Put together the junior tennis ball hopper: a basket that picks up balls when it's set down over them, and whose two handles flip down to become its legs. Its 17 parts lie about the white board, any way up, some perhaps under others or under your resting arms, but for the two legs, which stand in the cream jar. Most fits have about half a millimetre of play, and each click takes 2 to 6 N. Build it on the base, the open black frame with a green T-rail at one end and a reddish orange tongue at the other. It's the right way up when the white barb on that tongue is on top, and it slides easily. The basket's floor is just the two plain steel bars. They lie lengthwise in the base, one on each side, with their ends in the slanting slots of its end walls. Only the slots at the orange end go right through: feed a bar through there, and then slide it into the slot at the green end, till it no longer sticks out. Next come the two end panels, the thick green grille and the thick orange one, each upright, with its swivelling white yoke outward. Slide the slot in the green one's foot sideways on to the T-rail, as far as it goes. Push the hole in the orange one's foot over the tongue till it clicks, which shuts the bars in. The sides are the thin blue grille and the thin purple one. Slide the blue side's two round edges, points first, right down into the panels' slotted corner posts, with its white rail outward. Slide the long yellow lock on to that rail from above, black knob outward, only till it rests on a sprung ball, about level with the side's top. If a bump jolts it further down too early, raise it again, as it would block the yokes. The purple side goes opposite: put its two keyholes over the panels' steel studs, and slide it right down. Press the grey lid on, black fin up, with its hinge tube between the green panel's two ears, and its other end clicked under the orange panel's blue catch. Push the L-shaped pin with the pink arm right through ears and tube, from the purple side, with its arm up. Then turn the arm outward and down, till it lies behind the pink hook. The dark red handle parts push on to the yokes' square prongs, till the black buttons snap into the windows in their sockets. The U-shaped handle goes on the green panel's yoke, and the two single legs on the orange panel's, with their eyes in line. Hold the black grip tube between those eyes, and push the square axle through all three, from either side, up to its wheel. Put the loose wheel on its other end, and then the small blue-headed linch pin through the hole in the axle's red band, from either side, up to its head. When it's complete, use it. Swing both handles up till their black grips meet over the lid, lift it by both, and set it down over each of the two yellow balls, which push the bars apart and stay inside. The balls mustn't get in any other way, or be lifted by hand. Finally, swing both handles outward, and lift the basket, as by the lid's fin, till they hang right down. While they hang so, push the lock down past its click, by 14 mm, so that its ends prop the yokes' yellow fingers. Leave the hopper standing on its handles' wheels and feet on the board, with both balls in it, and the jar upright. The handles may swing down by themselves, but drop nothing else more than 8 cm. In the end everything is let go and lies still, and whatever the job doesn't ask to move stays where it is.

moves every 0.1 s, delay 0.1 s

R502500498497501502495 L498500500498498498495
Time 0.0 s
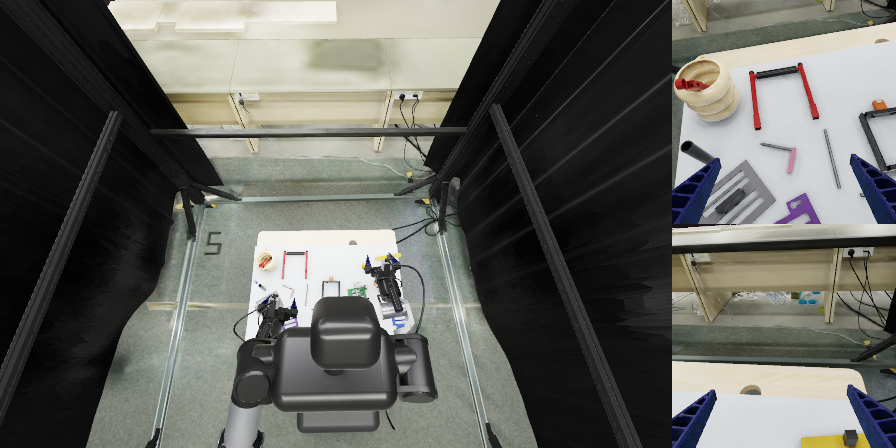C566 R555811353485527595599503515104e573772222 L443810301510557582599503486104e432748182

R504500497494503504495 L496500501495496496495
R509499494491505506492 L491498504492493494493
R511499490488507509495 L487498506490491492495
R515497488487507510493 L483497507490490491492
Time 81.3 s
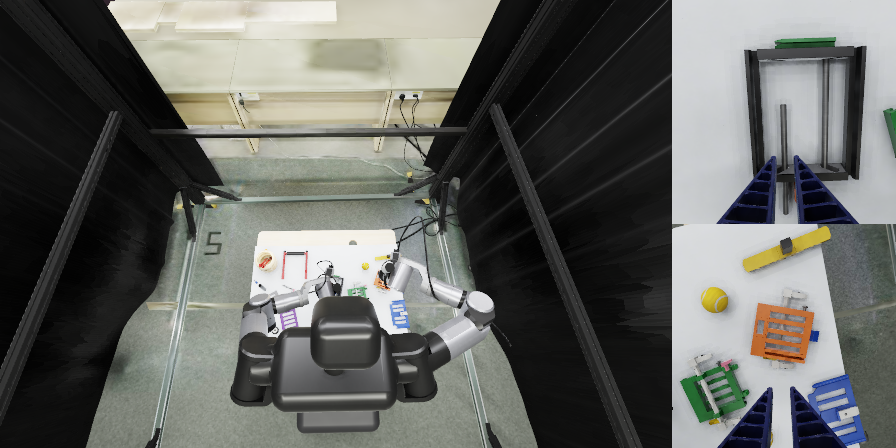C566 R567815324504597526599500483016e614724274 L494852315504597523599499484016e434763277

L500506500
L499506499
L499504499
L499505499
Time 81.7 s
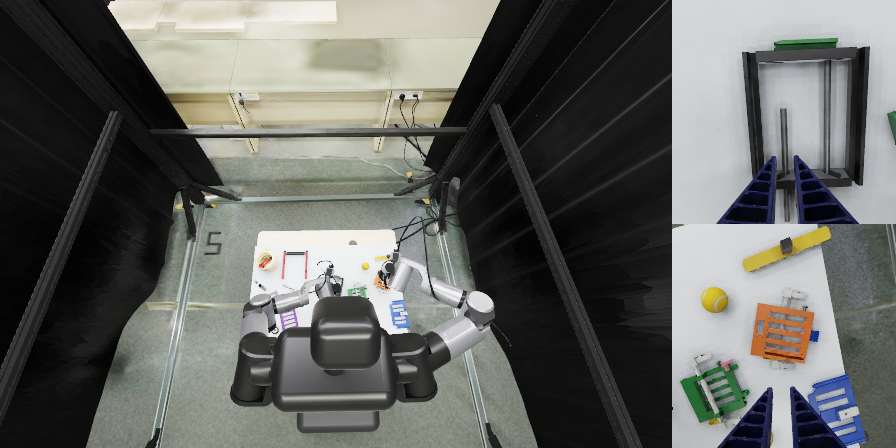C566 R567815324504597526599500483016e614724274 L494854316505597524599499483016e435763277

L500506499
L499506499
L499504499
L499505500
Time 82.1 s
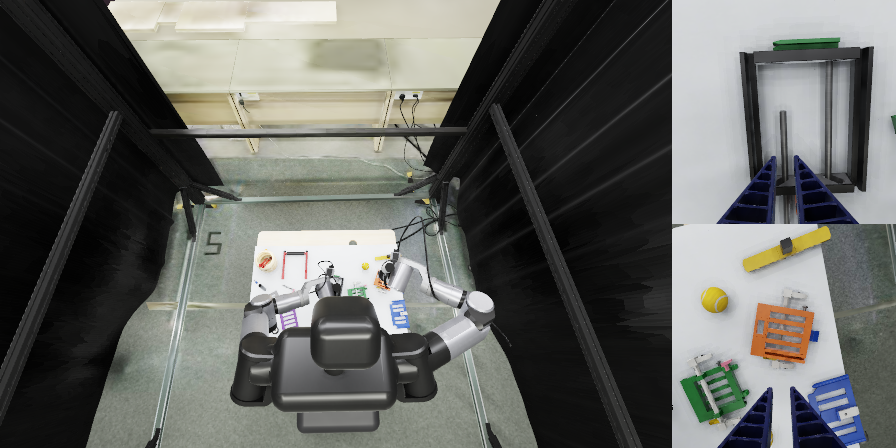C566 R567815324504597526599500483016e614724274 L494855316505597524599499483016e435764277

L500506500
L499506500
L499504499
L499505499
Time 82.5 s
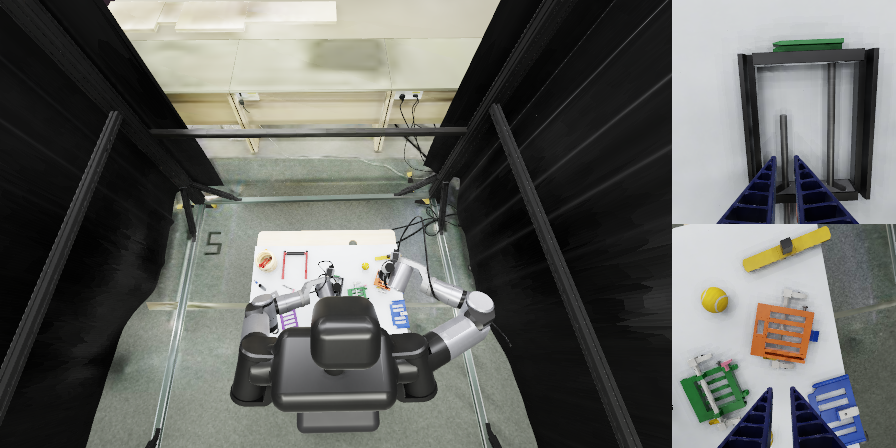C566 R567815324504597526599500483016e614724274 L494857316505597524599499483016e436764277

L500506499e503498504
L499505499e503497504
L499503502
L498504501
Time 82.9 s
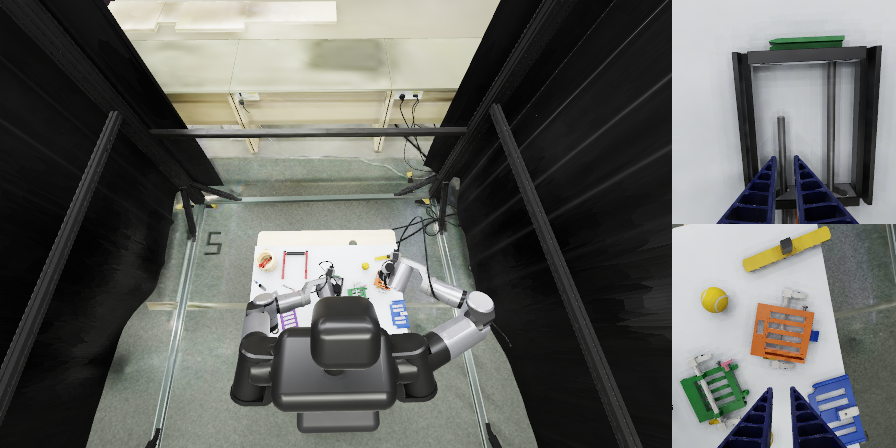C566 R567815324504597526599500483016e614724274 L494859316505597524599499483016e437763278

L499503500
hold
hold
hold
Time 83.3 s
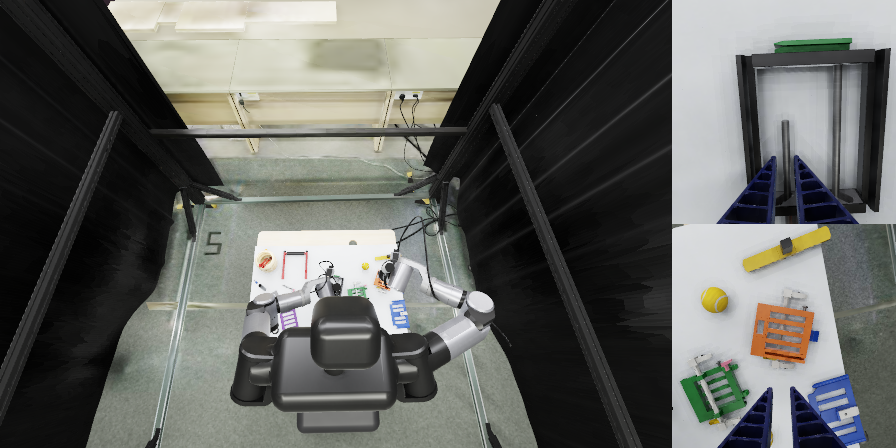C566 R567815324504597526599500483016e614724274 L494860317505597523599499483016e437763278

hold
hold
hold
L500500498
L501500498
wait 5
L500500500500500501485
L500500500500500500485
